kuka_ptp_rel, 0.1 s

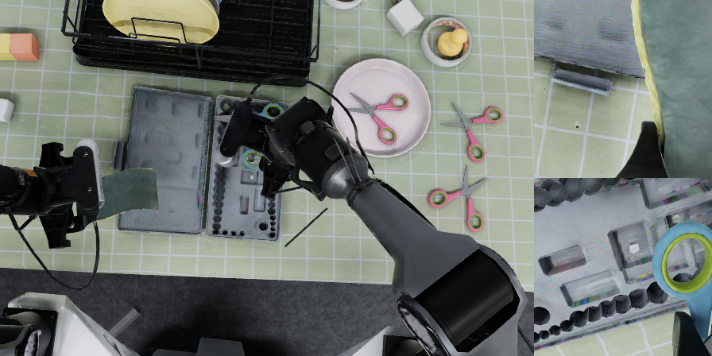R joints 41 114 -79 -4 56 -32, 305 -59 80, 2 1 -100, 96 -29 2, 26. L joints 1 79 -34 -29 48 96, 210 225 101, 6 -34 -94, -98 -21 1, 53. Camera 144 17 864, 16 -7 -98, 8 -99 9

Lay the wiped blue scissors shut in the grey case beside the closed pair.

R: PTP_REL {A1 0.36, A2 2.11, A3 -3.73, A4 0.10, A5 1.47, A6 -3.11}
R: GRIP(0.0)
L: GRIP(12.8)
